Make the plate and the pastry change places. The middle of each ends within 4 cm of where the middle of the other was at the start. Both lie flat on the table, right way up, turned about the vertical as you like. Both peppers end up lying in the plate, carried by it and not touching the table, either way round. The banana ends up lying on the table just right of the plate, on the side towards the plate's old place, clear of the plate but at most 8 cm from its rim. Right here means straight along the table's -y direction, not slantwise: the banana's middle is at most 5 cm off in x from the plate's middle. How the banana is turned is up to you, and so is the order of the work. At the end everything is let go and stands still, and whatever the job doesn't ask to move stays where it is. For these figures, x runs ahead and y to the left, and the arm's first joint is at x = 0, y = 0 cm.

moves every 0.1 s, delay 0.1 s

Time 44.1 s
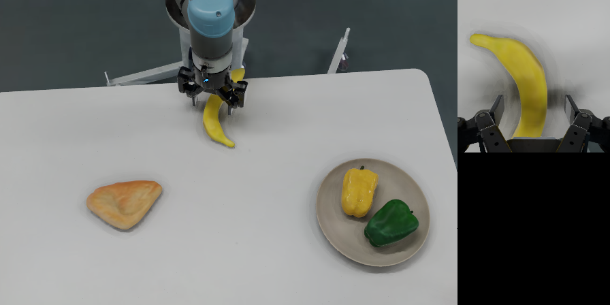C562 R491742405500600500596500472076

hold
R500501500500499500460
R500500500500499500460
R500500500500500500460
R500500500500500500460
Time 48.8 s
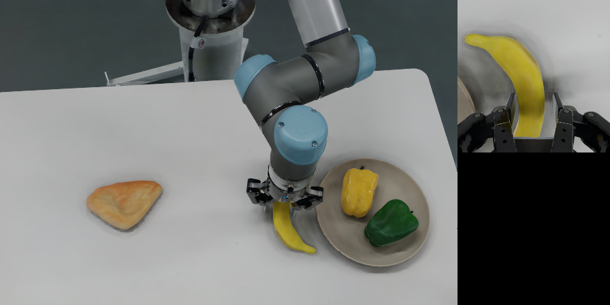C562 R525741347500600501599500487054

R500453500500500500529
R497444512499500500518
R494444525499500500506
R491447540
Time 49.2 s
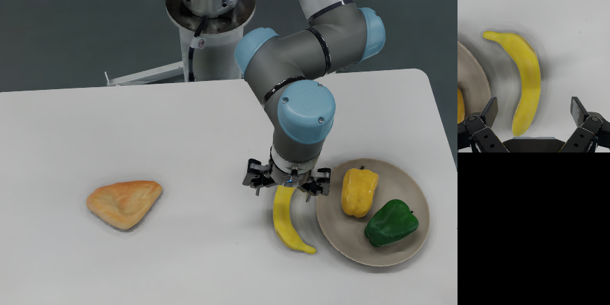C562 R524722351500600500599500487089

R490451545
R490458544
R490463539
R494479523
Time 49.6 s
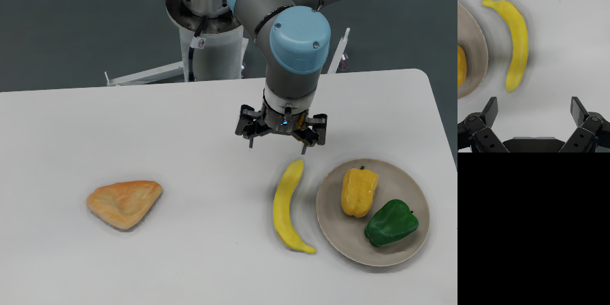C562 R521707365500600500599500487089

R498490510
R500499500
hold
hold
